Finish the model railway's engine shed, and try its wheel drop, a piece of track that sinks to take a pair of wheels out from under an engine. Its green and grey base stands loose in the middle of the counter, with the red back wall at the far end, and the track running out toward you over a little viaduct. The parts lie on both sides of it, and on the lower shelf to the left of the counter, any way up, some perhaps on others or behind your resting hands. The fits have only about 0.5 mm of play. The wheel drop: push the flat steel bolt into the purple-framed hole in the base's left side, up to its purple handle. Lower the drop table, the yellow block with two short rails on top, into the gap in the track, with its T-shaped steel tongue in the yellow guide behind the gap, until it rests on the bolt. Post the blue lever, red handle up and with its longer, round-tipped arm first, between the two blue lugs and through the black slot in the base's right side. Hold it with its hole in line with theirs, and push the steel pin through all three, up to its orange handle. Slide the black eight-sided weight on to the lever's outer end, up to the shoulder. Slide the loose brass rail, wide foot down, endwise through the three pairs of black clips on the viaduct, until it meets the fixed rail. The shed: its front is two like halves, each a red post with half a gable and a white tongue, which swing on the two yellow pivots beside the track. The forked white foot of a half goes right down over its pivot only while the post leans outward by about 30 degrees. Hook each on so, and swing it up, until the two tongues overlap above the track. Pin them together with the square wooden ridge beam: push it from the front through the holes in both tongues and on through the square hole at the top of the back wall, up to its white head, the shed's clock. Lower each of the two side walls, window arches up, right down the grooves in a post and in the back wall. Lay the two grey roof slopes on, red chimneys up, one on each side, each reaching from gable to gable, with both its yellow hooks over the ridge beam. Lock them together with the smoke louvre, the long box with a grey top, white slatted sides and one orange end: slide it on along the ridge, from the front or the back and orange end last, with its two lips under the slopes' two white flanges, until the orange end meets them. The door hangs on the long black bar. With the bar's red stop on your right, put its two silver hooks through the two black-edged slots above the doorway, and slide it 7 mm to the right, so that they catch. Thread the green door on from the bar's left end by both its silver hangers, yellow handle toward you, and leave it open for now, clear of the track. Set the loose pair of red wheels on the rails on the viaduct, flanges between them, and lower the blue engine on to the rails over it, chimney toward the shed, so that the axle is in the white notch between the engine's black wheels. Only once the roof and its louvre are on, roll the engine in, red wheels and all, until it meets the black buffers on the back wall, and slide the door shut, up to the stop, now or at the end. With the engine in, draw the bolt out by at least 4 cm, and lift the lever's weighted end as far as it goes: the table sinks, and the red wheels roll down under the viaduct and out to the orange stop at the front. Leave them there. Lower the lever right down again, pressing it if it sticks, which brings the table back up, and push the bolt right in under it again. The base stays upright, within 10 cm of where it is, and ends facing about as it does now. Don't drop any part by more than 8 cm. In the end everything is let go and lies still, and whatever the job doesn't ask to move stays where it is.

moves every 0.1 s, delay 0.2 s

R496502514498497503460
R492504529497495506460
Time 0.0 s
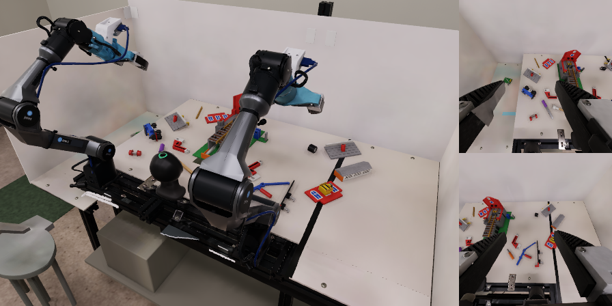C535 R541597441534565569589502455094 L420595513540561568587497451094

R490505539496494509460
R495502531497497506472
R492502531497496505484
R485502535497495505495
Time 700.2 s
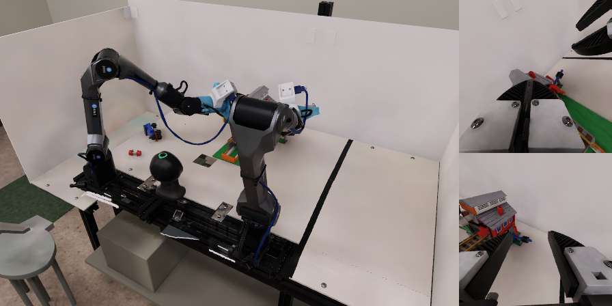C535 R554627493524533591595472486070 L517628513585518550537550421000

L503499506
L504499508
L505499508
L505498508
L505498508
L504498506
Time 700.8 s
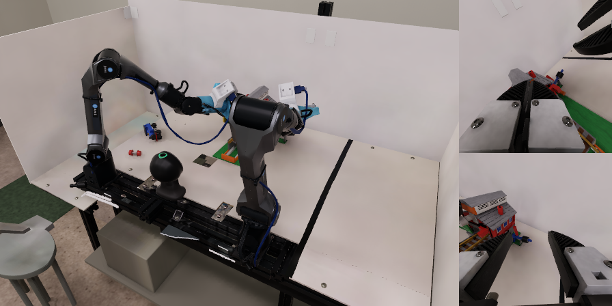C535 R554627493524533591595472486070 L518628514584518550537549421000

L504498505
L503497503
L503497503
L502497503
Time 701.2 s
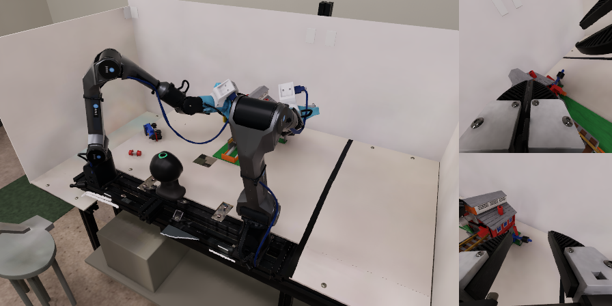C535 R554627493524533591595472486070 L518629514585518550537549421000

L502497503
L502498503
L501499502
hold
hold
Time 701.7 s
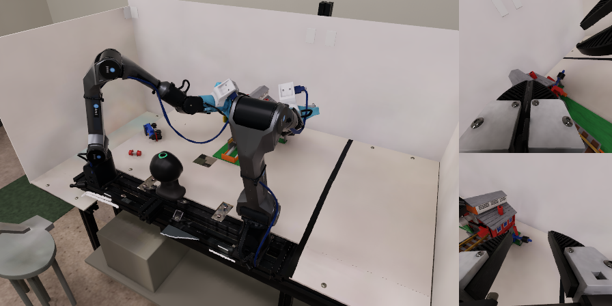C535 R554627493524533591595472486070 L519628515585518550537549421000

hold
L501499502
L501499503
L501499502
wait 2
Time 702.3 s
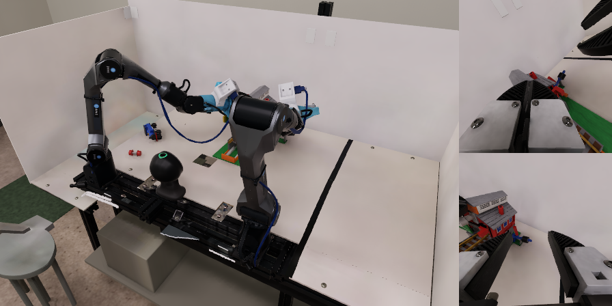C535 R554627493524533591595472486070 L519628515585518550537549421000

hold
L492499493
L484498486
L479504481
L481507477
L484508479
L487507482
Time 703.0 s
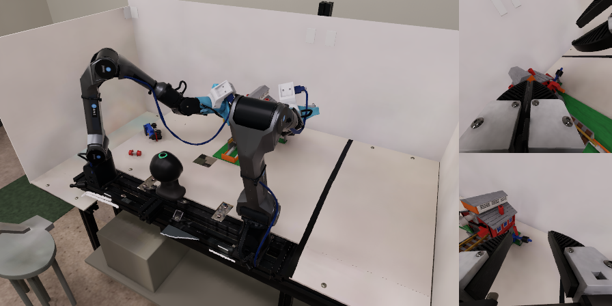C535 R554627493524533591595472486070 L516630512584519550536549421000

L488504486
L491500490
L496500494
L500500497
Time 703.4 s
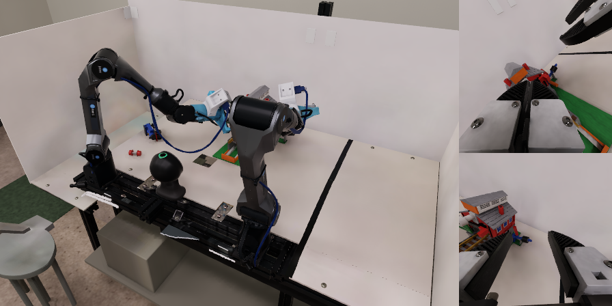C535 R554627493524533591595472486070 L512634507584519550535550421000

L502501498
L504504499
L506505499
L506503499
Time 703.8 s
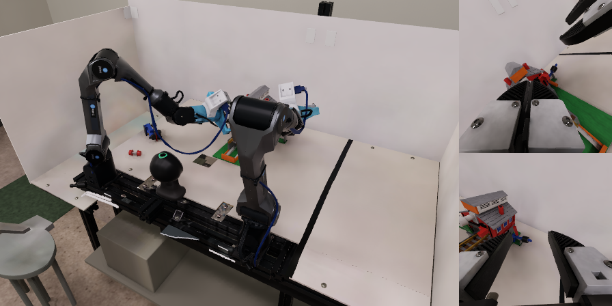C535 R554627493524533591595472486070 L512634507584518551537549421000

L504500498
L502498498
L500497498
L500497498
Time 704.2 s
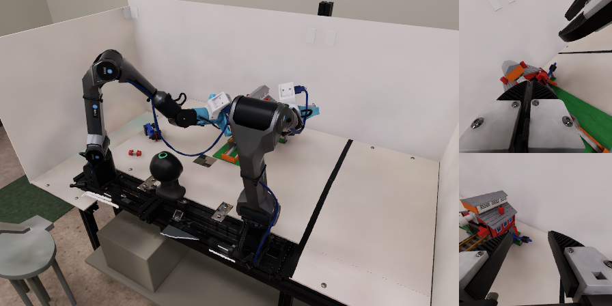C535 R554627493524533591595472486070 L514636507584519551537549421000

L500497498
L500498498
L500499497
L500500498
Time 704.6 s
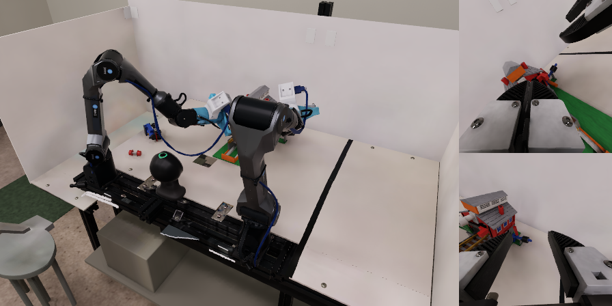C535 R554627493524533591595472486070 L514635507584518551537549421000

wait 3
L501501501
L503501503
L503501504
L503501504
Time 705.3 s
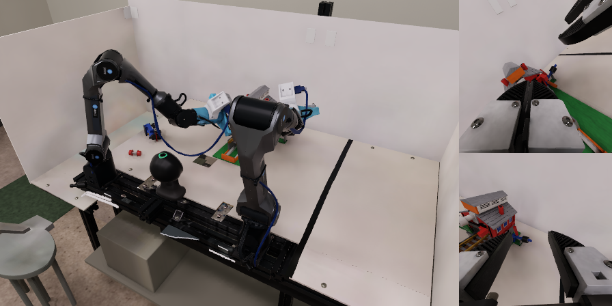C535 R554627493524533591595472486070 L514635507584517551537549421000

L503500505
L503500506
L502500506
L502500506
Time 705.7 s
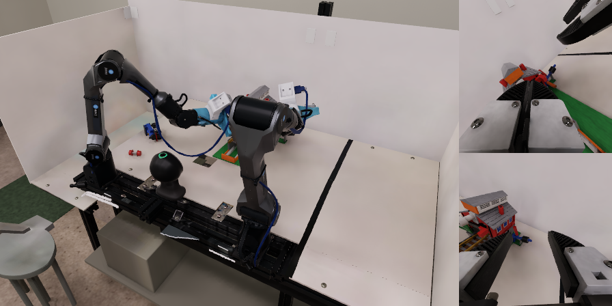C535 R554627493524533591595472486070 L515635506585517550536550421000

L502500505
L502501504
L501502503
L501502503
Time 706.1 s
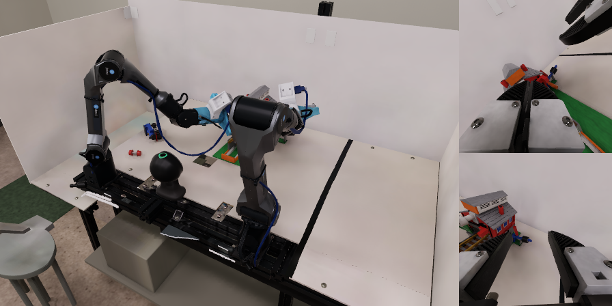C535 R554627493524533591595472486070 L515635507585516550537550422000

L501502503
L501502503
L501501503
L500501503
L500501503
L500500503
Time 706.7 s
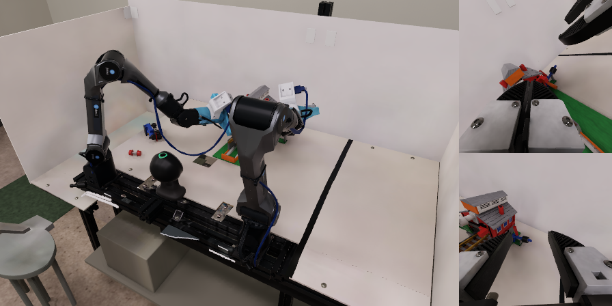C535 R554627493524533591595472486070 L516635507585517550536550421000

L499500502
L499500502
L499500502
L499500502
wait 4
L499500502
L499500502
L499500501
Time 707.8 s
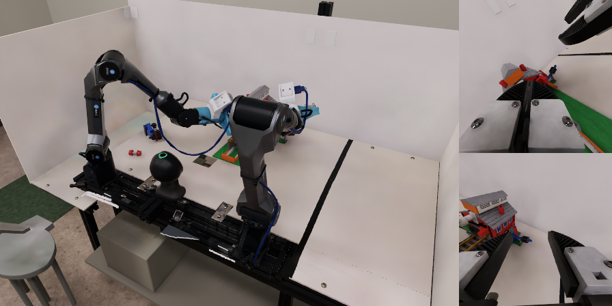C535 R554627493524533591595472486070 L516635507585517550536549421000

hold
hold
L500500501
L500500502
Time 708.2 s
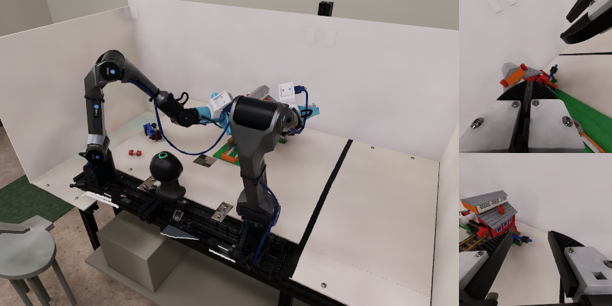C535 R554627493524533591595472486070 L516635508585517550537549421000

hold
L501500501
L501499500
L501500501
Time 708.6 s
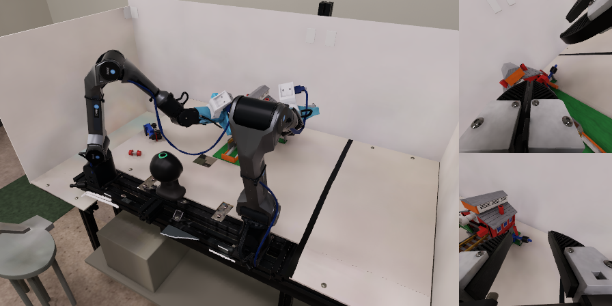C535 R554627493524533591595472486070 L516635508585518550536549421000

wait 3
L494499493
L487498485
L479500480494502500540
L474500476488504500540
L477502474482507500540
L481507474478508502532
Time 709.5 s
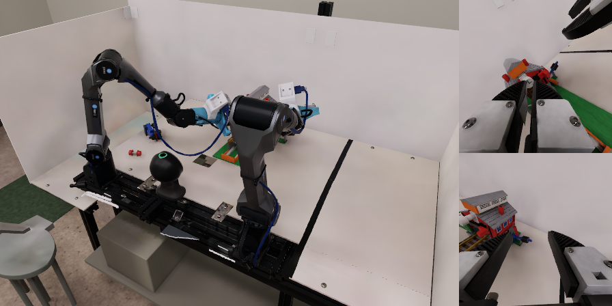C535 R554627493524533591595472486070 L511636508583520551538547420020

L480513476476507504518
L477515478475505506507
L473517479475504507500
L470518479475503508500
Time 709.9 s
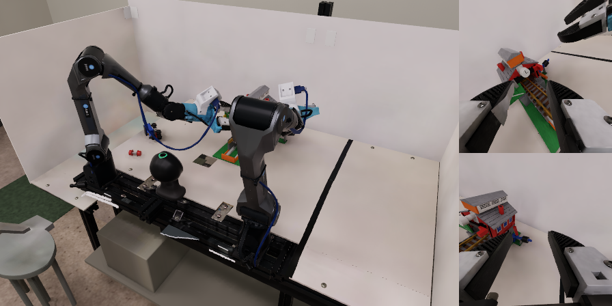C535 R554627493524533591595472486070 L504638503585532542535526410060

L465520480476500510500
L462521480477499511500
L458522482479497512500
L456522483478494512500
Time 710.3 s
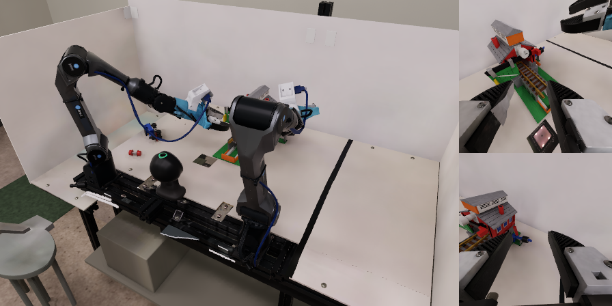C535 R554627493524533591595472486070 L495642500582548532535503406061

L467517485486497509500
L467516486487496509500
L463516488488494510500
L466514489489495509500
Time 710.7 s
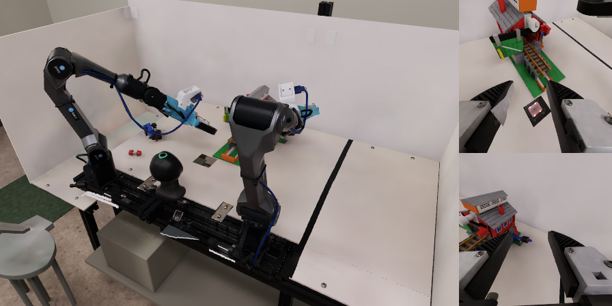C535 R554627493524533591595472486070 L483647497574563526543486411061

L462516490490494510500
L459517490490493511500
L464515490490493510500
L461515492491492511500
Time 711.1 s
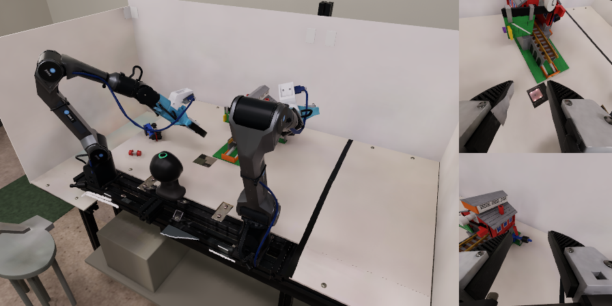C535 R554627493524533591595472486070 L472651496565572524552480417061

L457515492491490512500
L461514492492491510500
L459514493493490511500
L456514493493489511500
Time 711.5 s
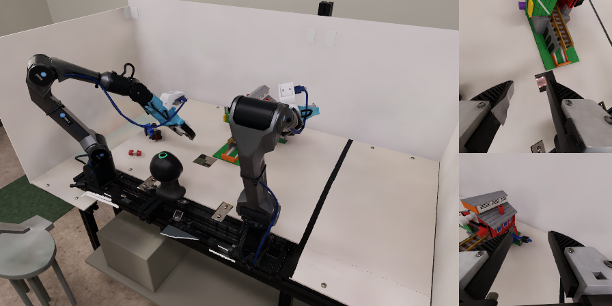C535 R554627493524533591595472486070 L461654496554581523565477427061

L460512493494490510500
L458513494494489511500
L455512494494488511500
L460511494495489510500
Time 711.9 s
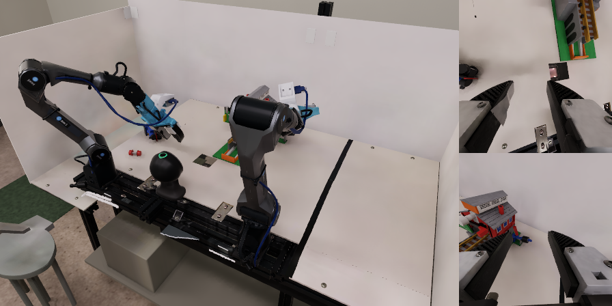C535 R554627493524533591595472486070 L450657496544586524575478438061

L458511493495489511500
L455510493496487511500
L460509493497489510500
L459509493497488510500
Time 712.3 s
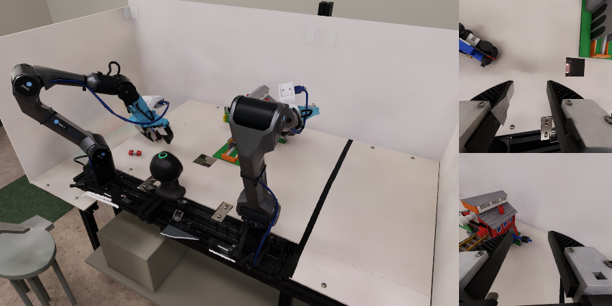C535 R554627493524533591595472486070 L437659496531592524587483453061

L461508494497488510500
L462507494497488509500
L472506494498493507500
L475505494499495507500
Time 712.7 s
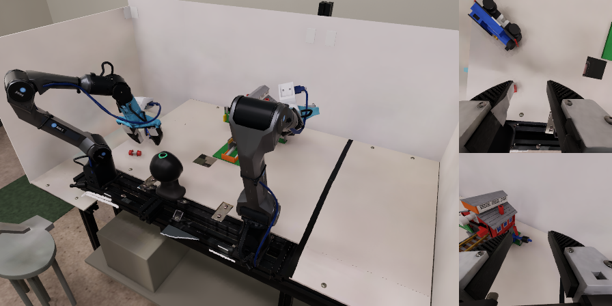C535 R554627493524533591595472486070 L426660495519595525594490469061

L477505494499495506500
L477505494499495506500
L479505494499496506500
L482505494500497505500
